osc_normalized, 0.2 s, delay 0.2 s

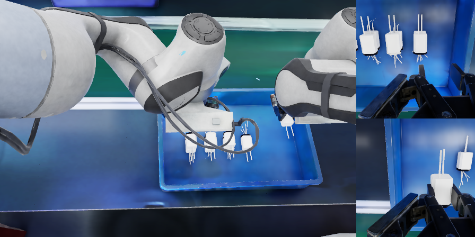R 368 -324 138, -1 1 -100, -4 100 1, 27. L 360 -64 134, 3 0 -100, -3 100 0, 42. Camera 0 7 857, 45 -6 -89, -3 -100 5

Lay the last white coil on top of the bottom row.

[-0.026, 0.099, -0.143, 0.004, -0.008, -0.004, 1.00, 0.076, 0.310, 0.001, -0.001, -0.001, 0.004, 0.05]
